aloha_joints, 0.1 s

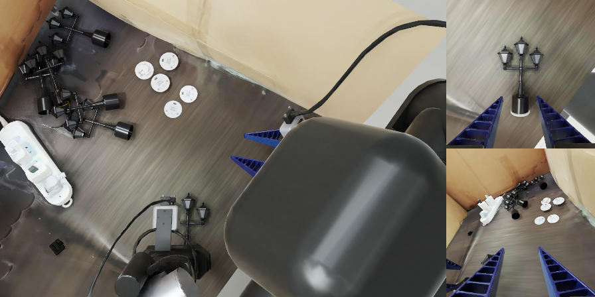R joints 53 -24 29 -134 58 3 -11, 218 -122 124, 89 27 -36, 12 -91 -39, 53. L joints 10 6 -19 -139 14 105 120, 199 89 63, 15 -33 -93, -79 -61 9, 53. Camera 138 43 1121, 10 -14 -98, -80 -60 0
[0.179, 0.100, -0.333, -2.422, 0.249, 1.829, 2.086, 0.51, 0.921, -0.419, 0.515, -2.341, 1.013, 0.046, -0.195, 0.51]

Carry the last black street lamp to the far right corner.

[0.218, 0.102, -0.304, -2.454, 0.254, 1.848, 2.157, 0.51, 0.921, -0.419, 0.515, -2.341, 1.013, 0.046, -0.195, 0.52]
